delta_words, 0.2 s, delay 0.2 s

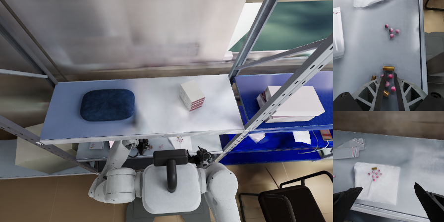R 187 1195 341, -21 58 79, 97 1 25, 82. L -129 1299 390, 49 87 8, 15 0 -99, 15. Camera 1329, 0 88 47, 100 0 0

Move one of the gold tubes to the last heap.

L right 14 down 15 away 2 tipaway 0 open 12
